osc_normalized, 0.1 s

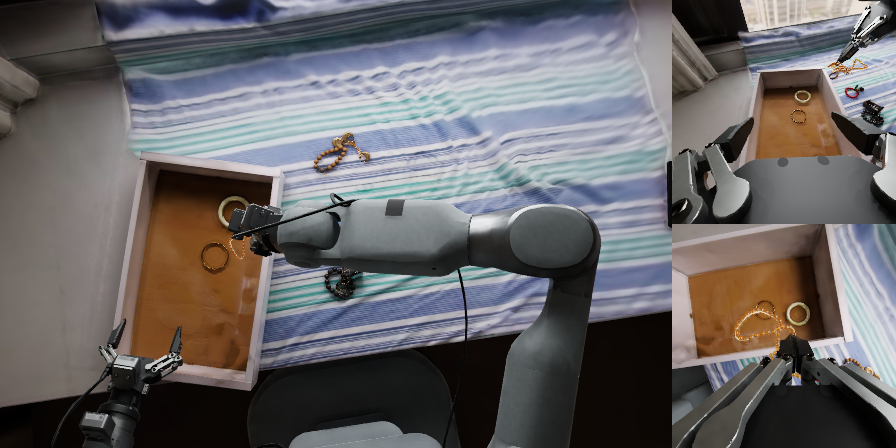R 449 122 196, 17 37 -91, 91 -42 0, 4. L 298 326 243, 77 -23 -59, -27 -96 1, 100. Camera 337 -35 1328, 8 -1 -100, -15 -99 0

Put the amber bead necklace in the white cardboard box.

[0.004, 0.112, -0.034, 0.019, 0.005, -0.192, 1.00, 0.000, 0.000, 0.000, 0.000, 0.000, 0.000, -1.00]
